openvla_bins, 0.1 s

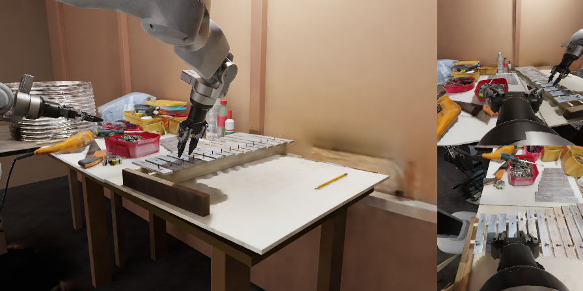R -104 23 1027, -32 81 50, 68 -17 71, 38. L -400 -91 1116, 78 13 62, 59 19 -78, 102. Camera 334, 0 -97 -23

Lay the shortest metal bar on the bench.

128 130 128 128 128 128 96 128 128 128 128 128 128 255
